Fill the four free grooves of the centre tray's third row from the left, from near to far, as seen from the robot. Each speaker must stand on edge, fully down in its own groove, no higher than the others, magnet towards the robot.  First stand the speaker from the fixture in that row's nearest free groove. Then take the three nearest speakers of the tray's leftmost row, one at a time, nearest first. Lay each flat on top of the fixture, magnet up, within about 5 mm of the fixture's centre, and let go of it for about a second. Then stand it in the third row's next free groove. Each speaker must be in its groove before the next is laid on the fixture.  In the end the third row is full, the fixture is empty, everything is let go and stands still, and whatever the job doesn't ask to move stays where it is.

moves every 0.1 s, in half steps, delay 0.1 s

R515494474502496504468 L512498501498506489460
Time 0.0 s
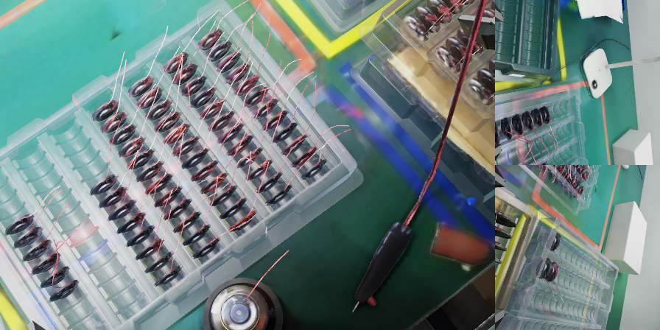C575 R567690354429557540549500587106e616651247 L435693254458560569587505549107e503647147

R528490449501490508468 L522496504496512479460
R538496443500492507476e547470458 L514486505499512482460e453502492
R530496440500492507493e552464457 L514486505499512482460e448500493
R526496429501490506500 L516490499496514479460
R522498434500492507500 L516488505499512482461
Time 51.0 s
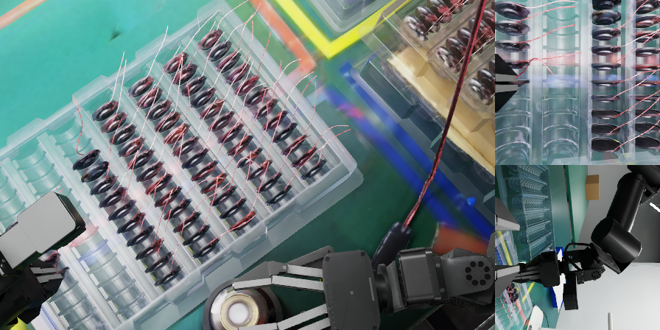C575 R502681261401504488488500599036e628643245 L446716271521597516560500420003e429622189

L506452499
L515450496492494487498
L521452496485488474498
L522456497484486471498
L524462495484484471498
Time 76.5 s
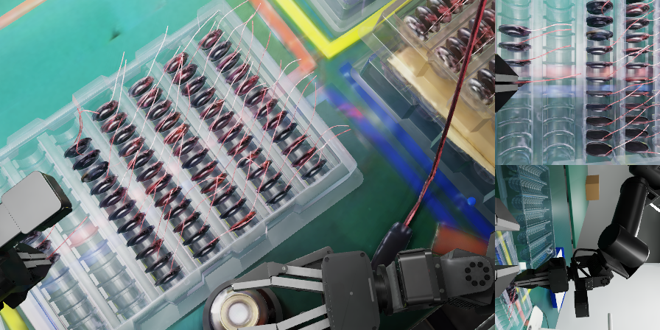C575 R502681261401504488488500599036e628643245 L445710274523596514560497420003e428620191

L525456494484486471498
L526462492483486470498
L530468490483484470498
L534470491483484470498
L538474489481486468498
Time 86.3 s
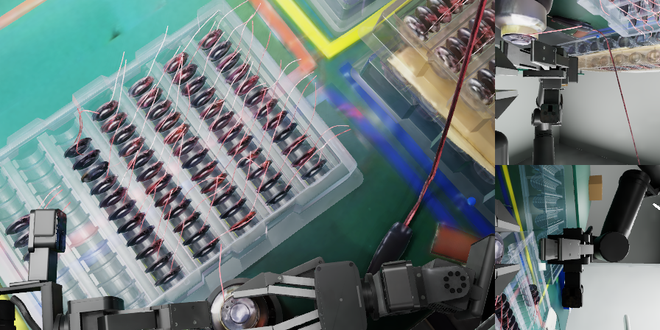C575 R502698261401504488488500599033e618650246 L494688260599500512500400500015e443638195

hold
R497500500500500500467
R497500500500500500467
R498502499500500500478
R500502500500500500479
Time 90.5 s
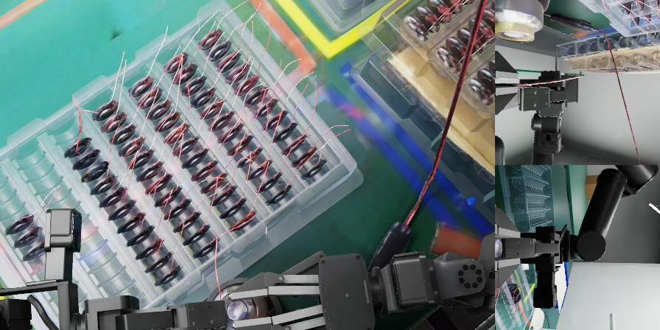C575 R501684261401503488488500599021e626645245 L498689260599500512500400500006e444639194

hold
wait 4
R500500500500500500516
R500500500500500500516
R500500500498500499514
hold
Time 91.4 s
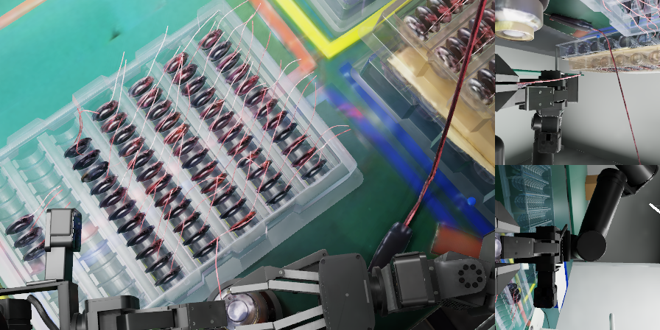C575 R501684261401503488488500599033e626645245 L498689260599500512500400500003e444639194

hold
hold
hold
R500492500 L489498502
R500482500 L477498500
R499480502 L460500510508506513498
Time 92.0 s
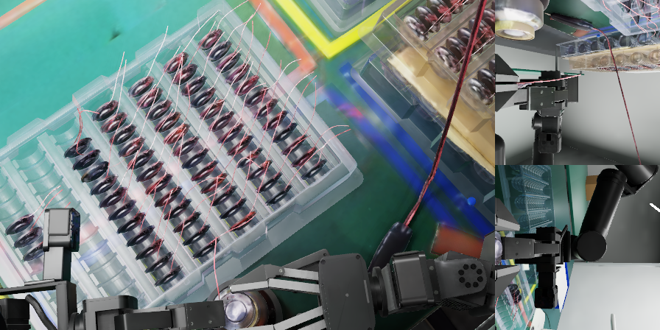C575 R501683261401504488488500599036e627644245 L497688260599500512500400500003e444638195

R500486503 L450502517515512526498
R521480506 L444496531520514530498
R541470506 L445494536520514530498
R552474507 L449494542520514530498
R555478506 L452494544520514530498
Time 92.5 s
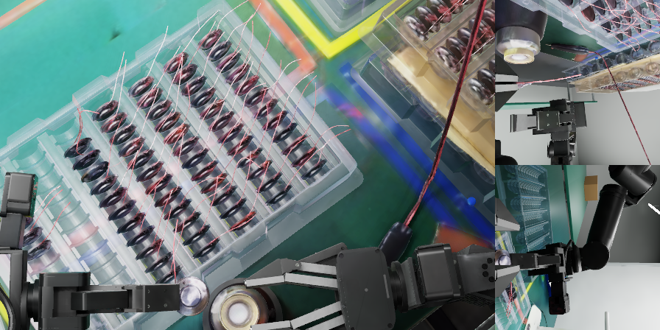C575 R506678262401503488488500599036e632640246 L485689265598521503522403486003e439632200

R558484506 L457496548520514530498
R558486506 L458496549520514530498
R560490507 L460498550517514530498
R560490507 L459498552517514530498
R536496502e518478493 L460498553520514530498
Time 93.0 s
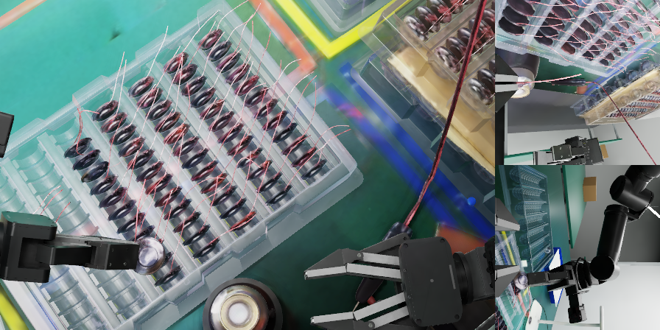C575 R521674264401503488488500599036e642631248 L473690276588547497544416467003e436625209

R513500500e504494491 L462500554520514530498
L463502552519514532498
L465502554519514532498
L465502554520514530498
L465504554518514529498
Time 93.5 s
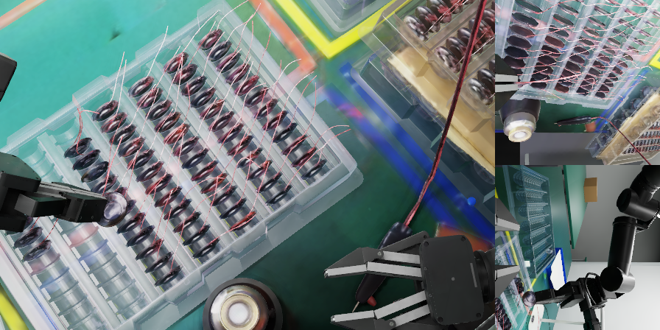C575 R524674264401504488488501599036e644629247 L464691289571570497559438448003e436619217

L468508553517514530498
L468510553519514532498
L470512553518514529498
L469514552518514529498
L472518551517514530498
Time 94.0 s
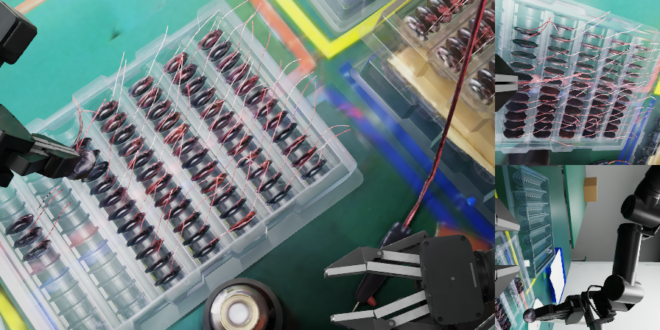C575 R524674264401503488488501599036e644629247 L455694302550587503565465432003e439616224

L473522550517514530498
L478530546517514530498e524512518
L481534538515512526498e522516514
L496528522509508514498
L497528510504504508498
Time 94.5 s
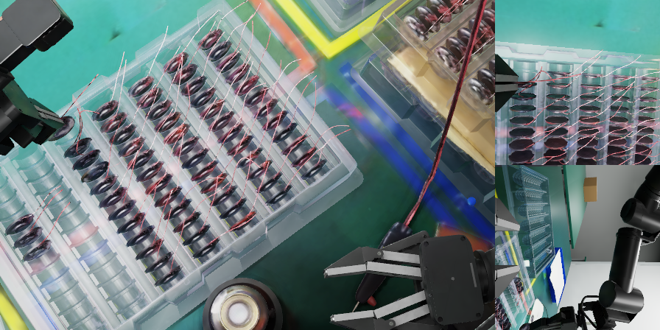C575 R524674264401503488488501599036e644629247 L448700314527596513562493422003e443618228

L496530505504504505498
L500530503
L499524502500502503498
L499518504502502504498
L500516503
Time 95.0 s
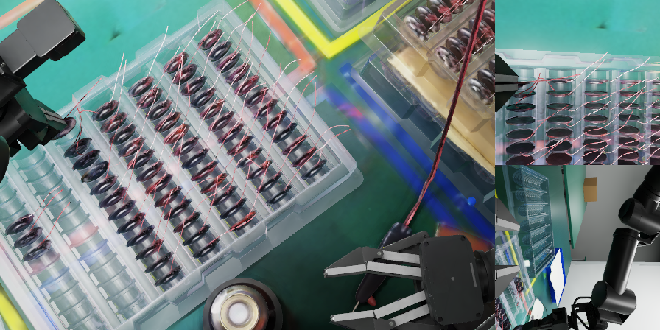C575 R524674264401503488488501599036e644629247 L447706315523596515560498420003e446620230

L500516500
L499514502500500503498
L500514503
L502512501500502503498
L500508500
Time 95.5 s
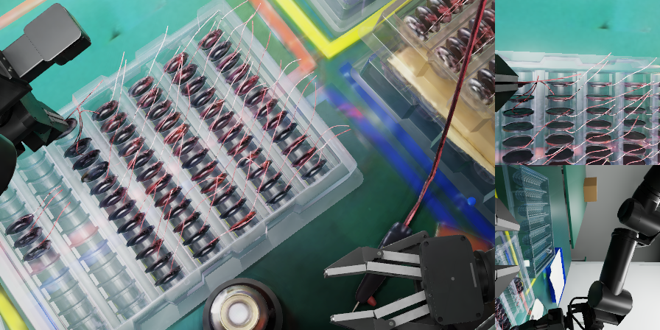C575 R524674264401503488488501599036e644629247 L447709316521596515560500420003e448621231

hold
hold
hold
L503508500
L503512500
L503516500
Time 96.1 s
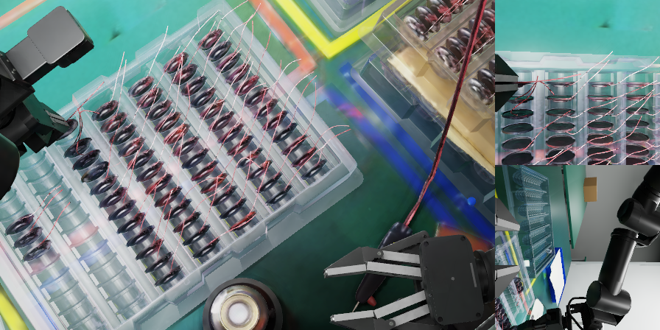C575 R524674264401503488488501599036e644629247 L447711316521597516560500420003e449621231

L501512498
L501510498
L500510500
L500512500
L500512500
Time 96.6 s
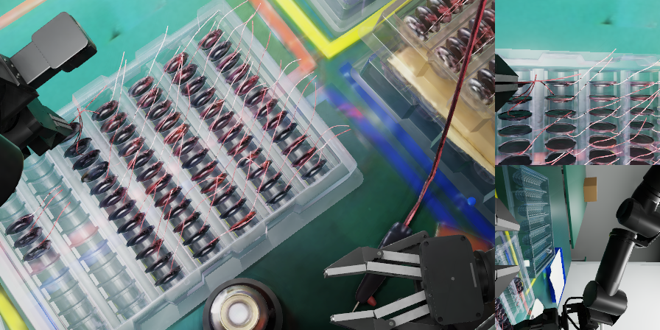C575 R524674264401503488488501599036e644629247 L447713316521597515560500420003e451622232

L501512498
L501512498
L501512498
L500512500
L500508500
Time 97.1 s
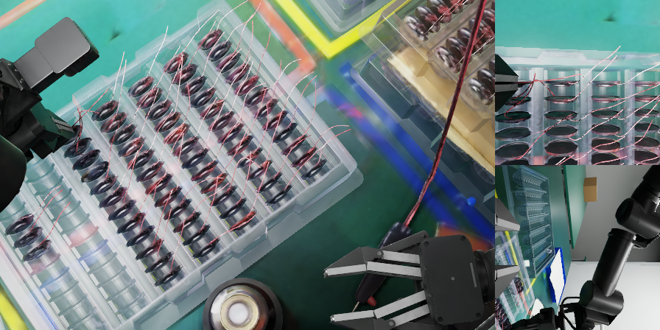C575 R524674264401503488488500599036e644629247 L447716316521597515560500420003e453623233

L500504500
L500500500
hold
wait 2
L500500500500500500514
L500500500500500500507
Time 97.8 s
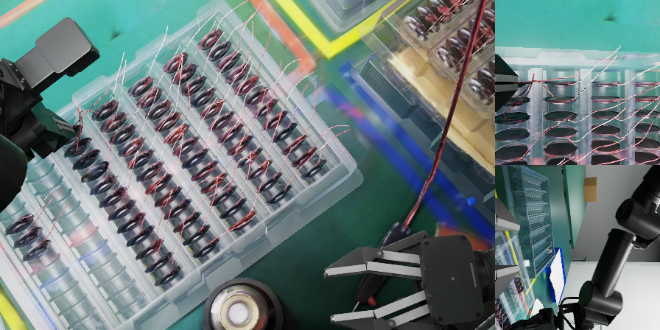C575 R524674264401503488488500599036e644629247 L447716316521597515560500420003e454623234

hold
hold
hold
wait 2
L500486500
L500474500
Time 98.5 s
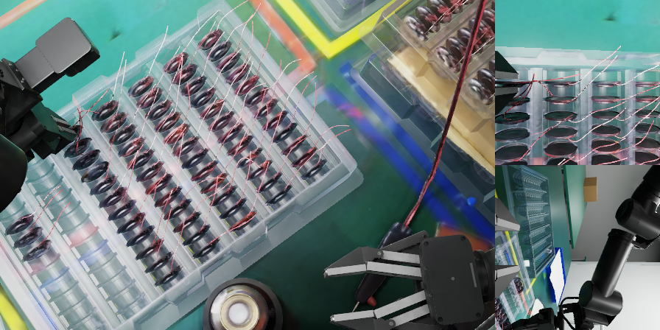C575 R524674264401503488488500599036e644629247 L447716316521597515560500420008e453622234

L499458502
L499448502
L500434490501500498540
L501424476501500498540
L501430456503500500531
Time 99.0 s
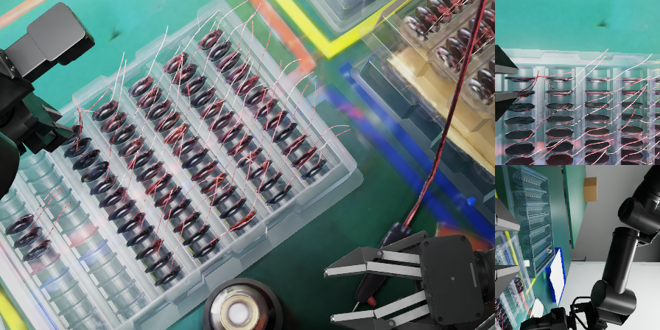C575 R524674264401503488488500599036e644629247 L448705314521597515560499420028e445620228

L503438442503500500513
L502466461
L500488487
hold
hold
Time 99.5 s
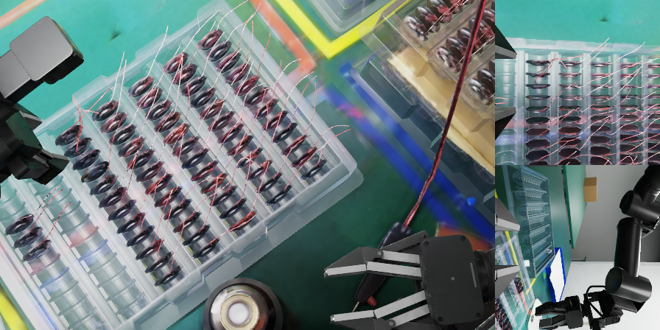C575 R524674264401503488488500599036e644629247 L448695306521597516560500420050e435617218

hold
hold
hold
hold
hold
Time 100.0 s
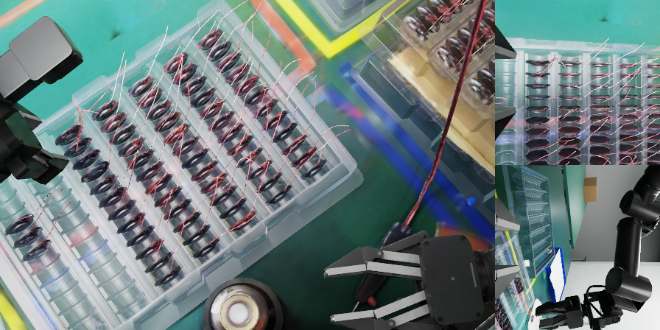C575 R524674264401503488488500599036e644629247 L448695306521596516560500420050e435617218

hold
hold
hold
hold
hold
